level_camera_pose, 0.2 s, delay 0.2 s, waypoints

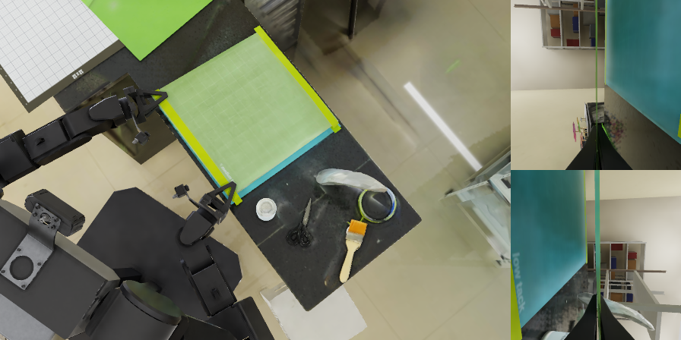R -65 1210 184, 61 12 78, 10 -99 8, 1. L -246 1210 422, 91 13 39, -11 99 -8, 1. Camera 1288, 0 98 18, 100 0 0
R484802296561512578510401508001 L439802356591513539489599492001

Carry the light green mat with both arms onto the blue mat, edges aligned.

R485805295562514577511401509000 L441805354592514538489599491000
